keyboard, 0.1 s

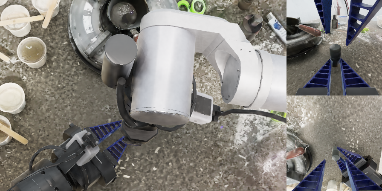R 33 757 161, -1 100 0, -13 0 -99, 49. L 24 820 156, 75 21 63, 65 -2 -76, 21. Camera 870, 6 96 26, 100 -6 0

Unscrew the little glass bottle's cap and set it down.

R> a3 f2 w1 L> d1 r2 x21
